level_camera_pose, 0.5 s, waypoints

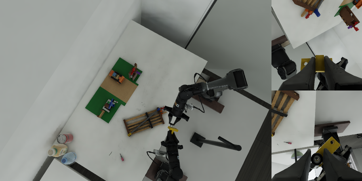R 208 1251 30, -18 71 -68, 87 -21 -45, 19. L 201 1269 -31, -2 40 92, -82 -53 22, 14. Camera 1440, 0 99 17, 100 0 0
R552813258482571432587479455019 L550817242498540592418447522014

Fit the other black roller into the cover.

R551813256482571432587480455000 L550817242498540592418447522000
